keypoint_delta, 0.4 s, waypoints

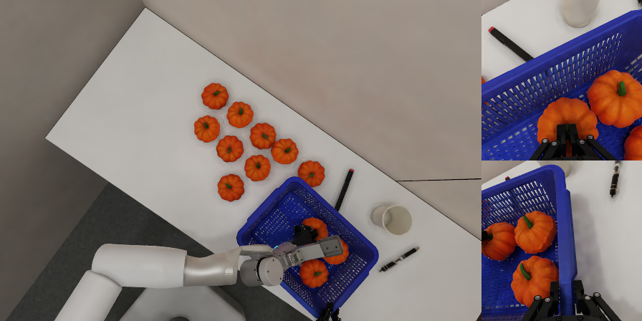R 257 920 -340, 34 59 73, 68 38 -63, 17. L 214 938 -136, 63 74 24, 35 0 -93, 5. Camera 1012, 0 100 8, 100 0 0

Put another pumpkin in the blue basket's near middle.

R500500500511507489488494510 L499504500507500482493500519
